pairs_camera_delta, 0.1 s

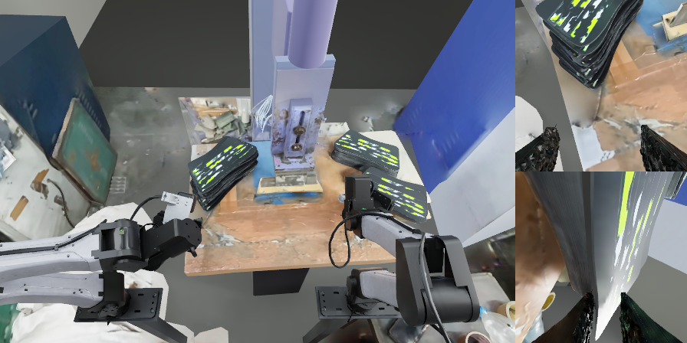R 379 96 887, 75 -7 66, 26 -88 -40, 21. L -172 121 772, 19 -23 95, 96 23 -14, 58. Camera 853, 0 -57 -82

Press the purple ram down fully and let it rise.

R: position x=-5 y=-11 z=-12 rotation rx=+0.2 ry=-1.8 rz=-0.1 grip=-9 | L: position x=+0 y=+0 z=+0 rotation rx=-0.1 ry=-0.1 rz=+0.0 grip=-1
